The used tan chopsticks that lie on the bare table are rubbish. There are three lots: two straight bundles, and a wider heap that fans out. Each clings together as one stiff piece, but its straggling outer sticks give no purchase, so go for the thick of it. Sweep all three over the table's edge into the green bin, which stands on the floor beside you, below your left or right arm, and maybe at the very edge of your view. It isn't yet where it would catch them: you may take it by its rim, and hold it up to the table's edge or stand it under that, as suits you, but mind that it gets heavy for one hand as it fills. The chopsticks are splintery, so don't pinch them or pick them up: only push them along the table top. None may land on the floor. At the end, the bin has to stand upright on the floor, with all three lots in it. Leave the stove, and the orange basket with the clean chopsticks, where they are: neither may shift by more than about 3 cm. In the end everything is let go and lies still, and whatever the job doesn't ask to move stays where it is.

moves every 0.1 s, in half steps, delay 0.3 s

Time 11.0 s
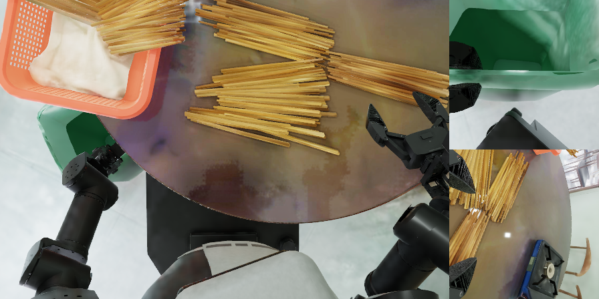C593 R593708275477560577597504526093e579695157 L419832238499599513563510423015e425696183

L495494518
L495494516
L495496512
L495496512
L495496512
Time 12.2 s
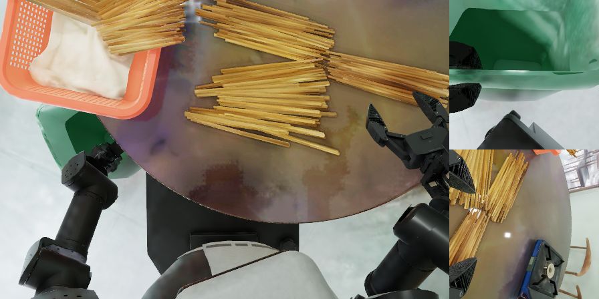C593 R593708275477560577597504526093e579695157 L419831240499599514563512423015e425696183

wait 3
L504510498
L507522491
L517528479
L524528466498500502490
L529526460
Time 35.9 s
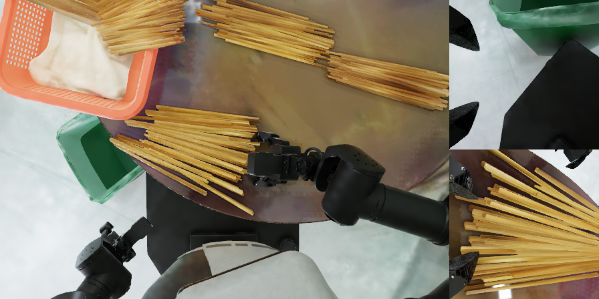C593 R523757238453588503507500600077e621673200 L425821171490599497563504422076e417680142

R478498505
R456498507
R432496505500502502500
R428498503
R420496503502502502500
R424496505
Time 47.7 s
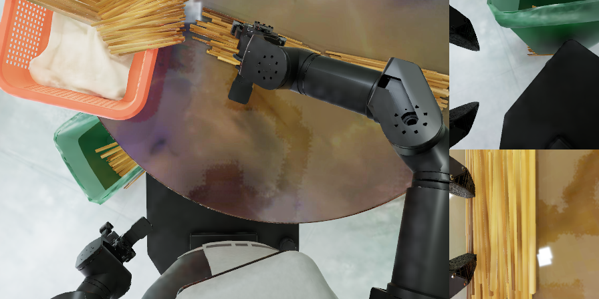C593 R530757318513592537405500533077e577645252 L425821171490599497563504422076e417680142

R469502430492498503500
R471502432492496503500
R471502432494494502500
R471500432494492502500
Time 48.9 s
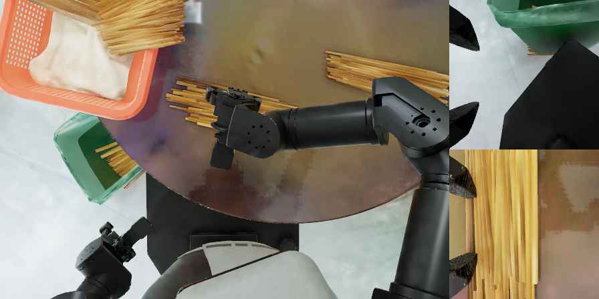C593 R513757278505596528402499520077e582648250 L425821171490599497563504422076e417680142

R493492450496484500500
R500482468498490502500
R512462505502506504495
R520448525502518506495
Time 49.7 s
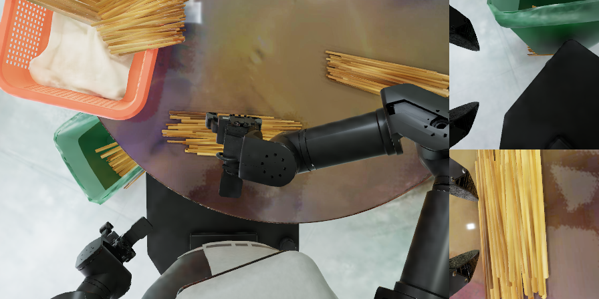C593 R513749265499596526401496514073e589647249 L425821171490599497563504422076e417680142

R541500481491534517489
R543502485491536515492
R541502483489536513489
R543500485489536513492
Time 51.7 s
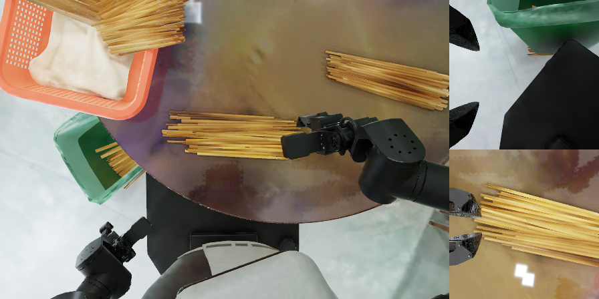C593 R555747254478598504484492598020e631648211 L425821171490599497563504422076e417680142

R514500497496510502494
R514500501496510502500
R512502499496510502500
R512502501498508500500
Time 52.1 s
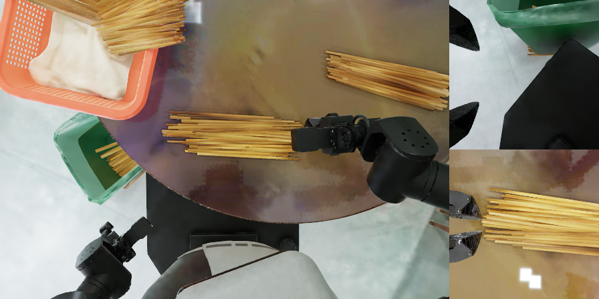C593 R559747253477597502494496600015e633646208 L425821171490599497563504422076e417680142

R510500499498508500500
R510500499498508502500
R506500502
hold
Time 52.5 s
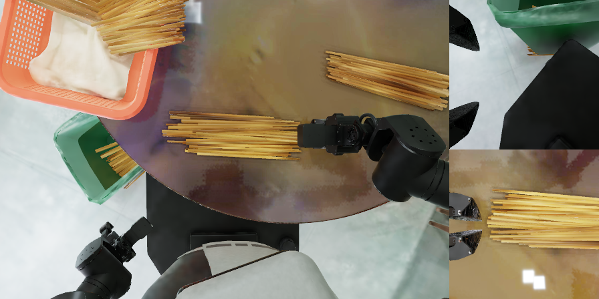C593 R561747253476597501500499600012e634646207 L425821171490599497563504422076e417680142

hold
hold
R500518500500504500500
R502536500500508500500
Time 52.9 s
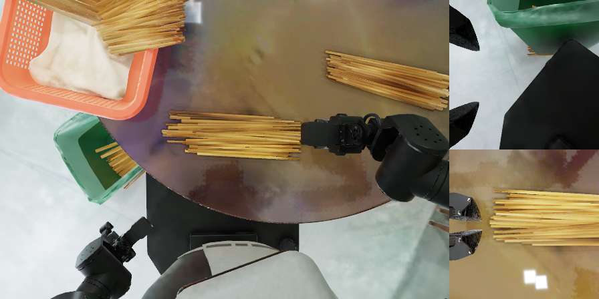C593 R562747253475597501503499600012e634645206 L425821171490599497563504422076e417680142

R498538496
R492534497
R472520498
R460512499
R446504504498498504500
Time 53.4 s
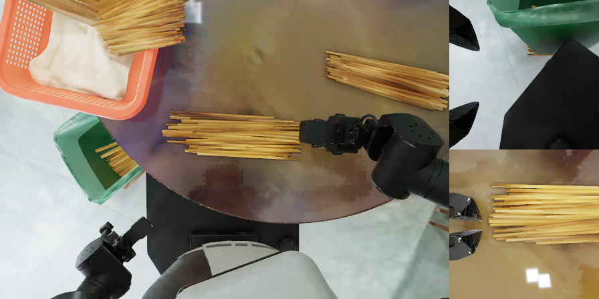C593 R562752253476597503506499600012e633648207 L425821171490599497563504422076e417680142

R441500510500496504500
R439500518500492504500
R431498523500490504500
R433500521500490504500
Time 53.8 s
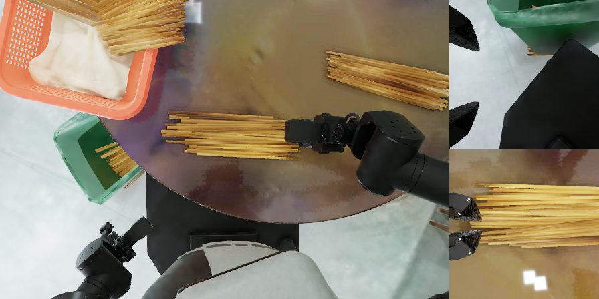C593 R554755253474597501506500600012e629653212 L425821171490599497563504422076e417680142

R433500517500490504500
R461500509
R466500506
R464502504500498500500
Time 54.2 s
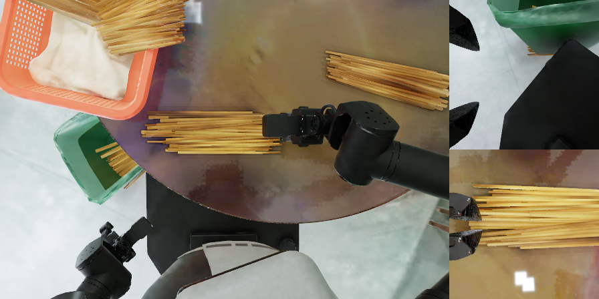C593 R541754257471596500499500600012e622658219 L425821171490599497563504422076e417680142

R456498507500496502500e474504526
R472498508e483498521
R480500505502498500500
R482500501
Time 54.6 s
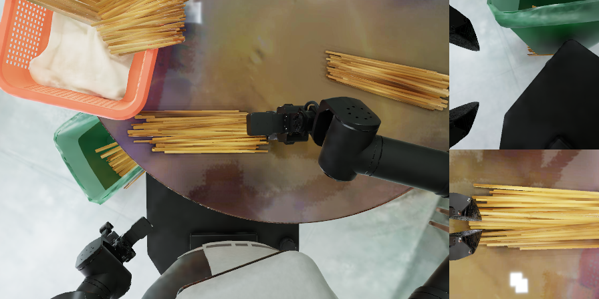C593 R533755258470596499497500600012e617661223 L425821171490599497563504422076e417680142

R484500501500498502500
R486500501
R488500501
R486500501
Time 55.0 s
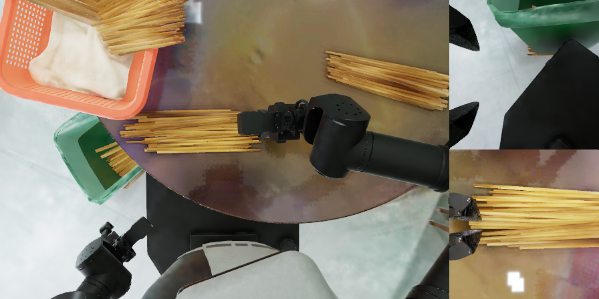C593 R528754259470595499496500600012e614661226 L425821171490599497563504422076e417680142

R488500503
R488500503
R492500501500498500500
R496500500
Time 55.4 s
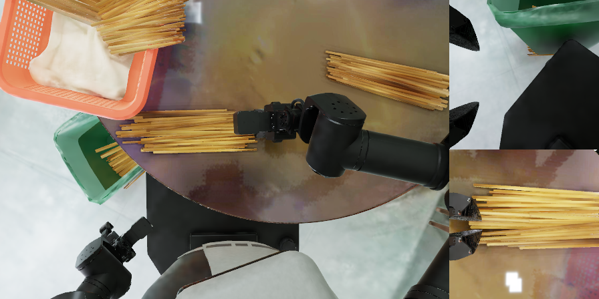C593 R526754259469595499495500600012e612662227 L425821171490599497563504422076e417680142

hold
hold
hold
R479500509500494502500
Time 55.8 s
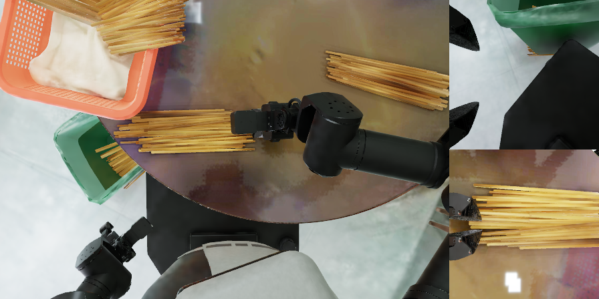C593 R525754259469595499495500600012e611662228 L425821171490599497563504422076e417680142

R457500517500490504500
R441500522500488504500
R437500520500488504500
R433500517500490504500
R433500513498492504500
R430500507498494506500
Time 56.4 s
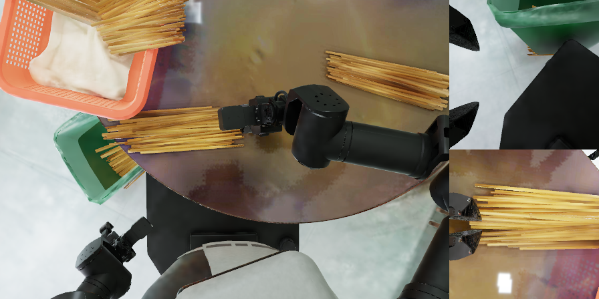C593 R516754262467594496488500599012e605663232 L425821171490599497563504422076e417680142

R432500505500496506500
R432500497
R429500493498500506500
R431498487498502506500
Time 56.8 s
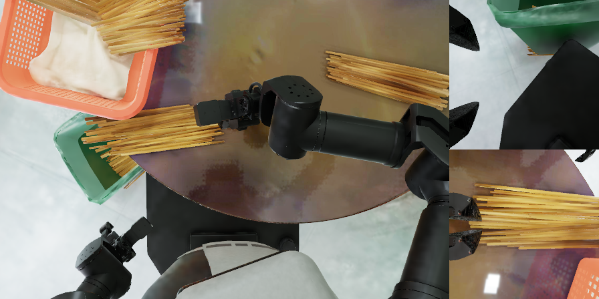C593 R502754264464593494482500598012e595665237 L425821171490599497563504422076e417680142

R433500485498504506500e452514505
R432500479498506506500
R442502480498506504500
R447500482498506504500
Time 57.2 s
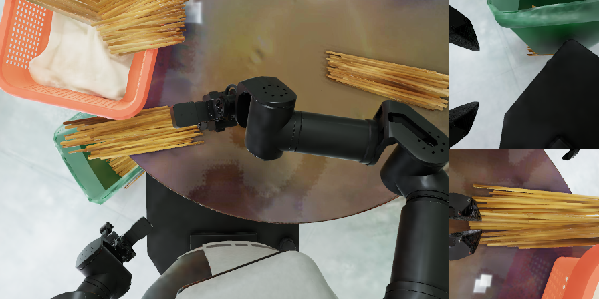C593 R488754263461592494483499598012e585669239 L425821171490599497563504422076e417680142

R447500486498504504500
R449500489
R451500493498502504500
R474486498
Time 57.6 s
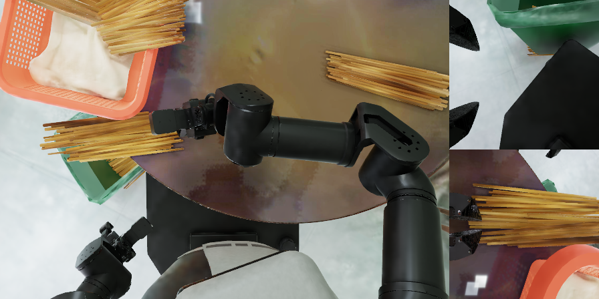C593 R476754260457590495486499599012e577672238 L425821171490599497563504422076e417680142

R498474498
R524458500
R540450505
R547446507
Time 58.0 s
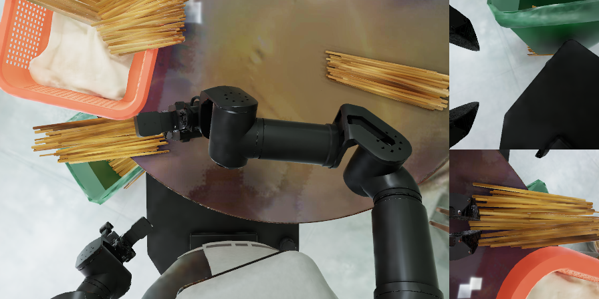C593 R469753258456589494487500599012e572673238 L425821171490599497563504422076e417680142

R546444503
R526464502
R508486503e513486507
Re504490506
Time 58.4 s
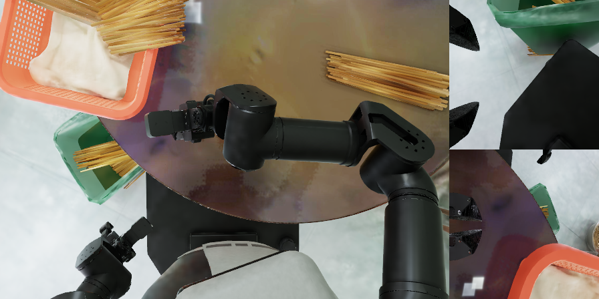C593 R477744258456589494487500599012e578670239 L425821171490599497563504422076e417680142

R504502504
R504502504
R502502502
hold
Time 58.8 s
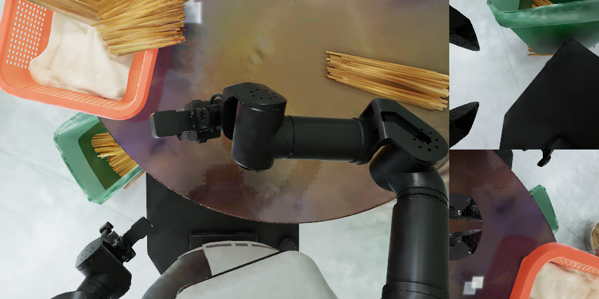C593 R478740258455589494487500599012e581667241 L425821171490599497563504422076e417680142

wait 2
R517506511502500498500e510494501
R557520542505500492500e528480506
R618538586511504481500e555456510
R683544626514506471500e579434513
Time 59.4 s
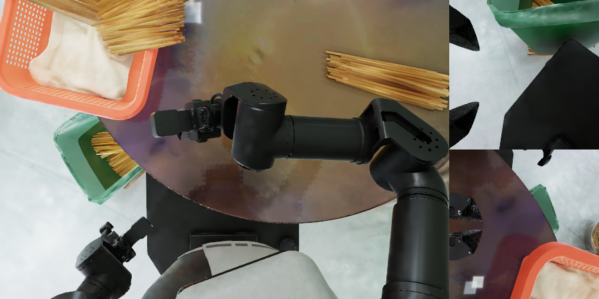C593 R479741258455589494487500599012e583666241 L425821171490599497563504422076e417680142

R745536650516508465500e597414505
R804516662517514459500e612400490
R701502598510512473500e569436489
R722482583508512473500e572432475
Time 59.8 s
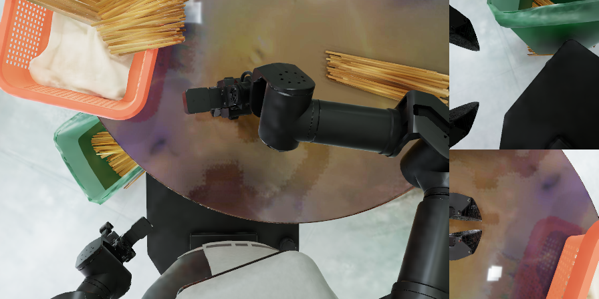C593 R505747276468595501488494599012e593658242 L425821171490599497563504422076e417680142

R800460574504514470500e595412451
R755466567506520474500e575436457
R743454529502518478500e567442447
R786440486495518478500e579436420
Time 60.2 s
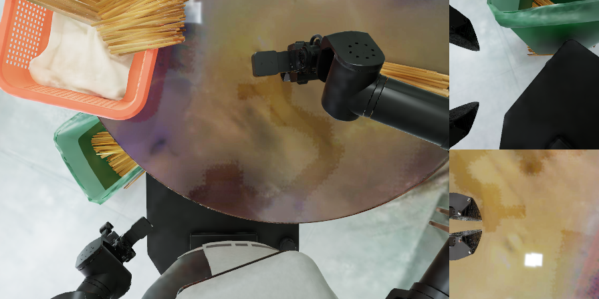C593 R554747297488599509492490599012e610643238 L425821171490599497563504422076e417680142

R742450493499524480500e560454434
R700456458495520486500e549466432
R711456417489518491500e552470412
R753460384489532489500e559478390
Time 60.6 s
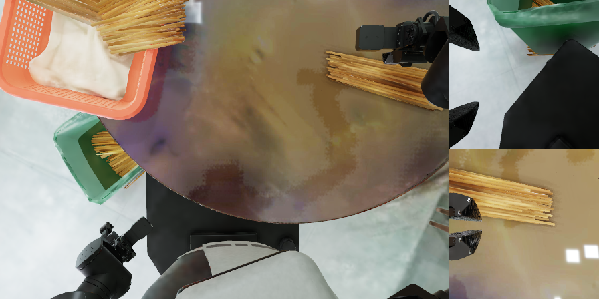C593 R610737302507599510505490599012e627630225 L425821171490599497563504422076e417680142

R676480380488524497500e540492407
R612492404490516501500e525500432
R562498440494510500500e513502459
R522498476e505500482
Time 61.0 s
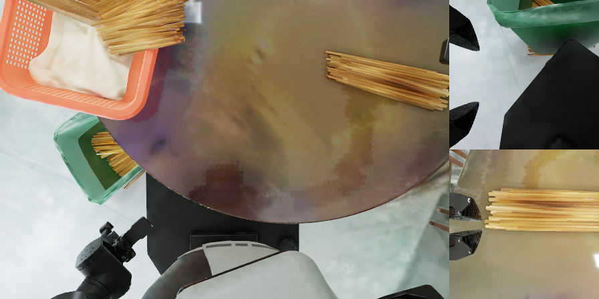C593 R651730284514599501519497598012e636625209 L425821171490599497563504422076e417680142

R504498496
hold
hold
hold
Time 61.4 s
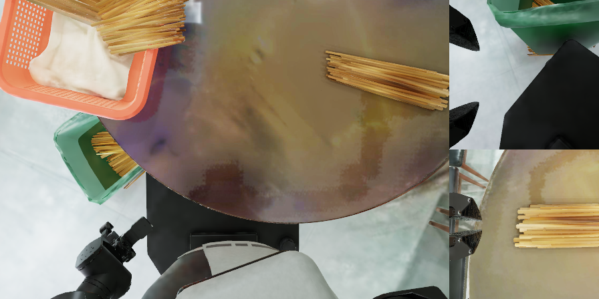C593 R662729274514599496525500597012e639625201 L425821171490599497563504422076e417680142

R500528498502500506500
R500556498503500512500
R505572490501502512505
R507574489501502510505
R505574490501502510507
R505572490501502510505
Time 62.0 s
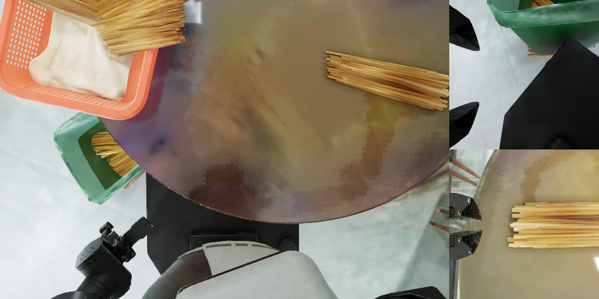C593 R661736275507600499524499597012e638626204 L425821171490599497563504422076e417680142

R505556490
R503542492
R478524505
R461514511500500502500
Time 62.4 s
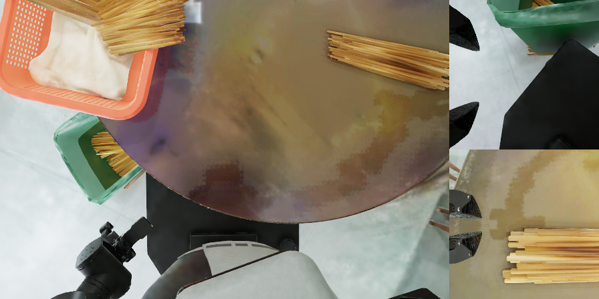C593 R662749274500600501525499597019e635631211 L425821171490599497563504422076e417680142

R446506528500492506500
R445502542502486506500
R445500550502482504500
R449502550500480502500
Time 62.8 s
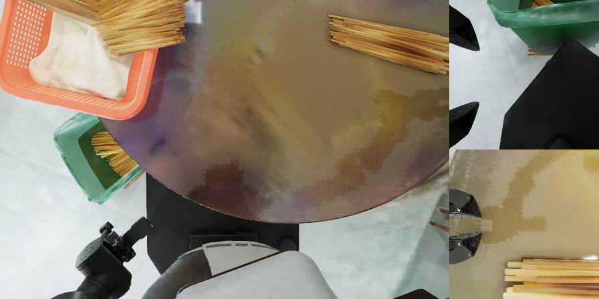C593 R657754274499600500525500597019e634633214 L425821171490599497563504422076e417680142

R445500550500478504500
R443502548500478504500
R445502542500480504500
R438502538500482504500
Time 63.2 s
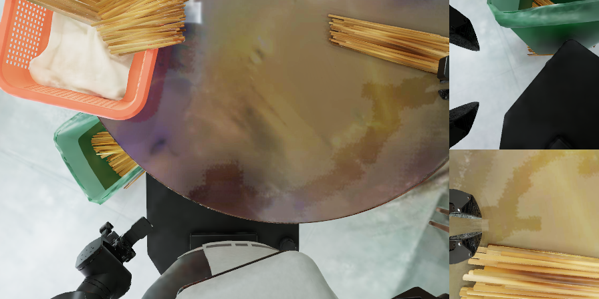C593 R646754284496600500512500599019e630634220 L425821171490599497563504422076e417680142

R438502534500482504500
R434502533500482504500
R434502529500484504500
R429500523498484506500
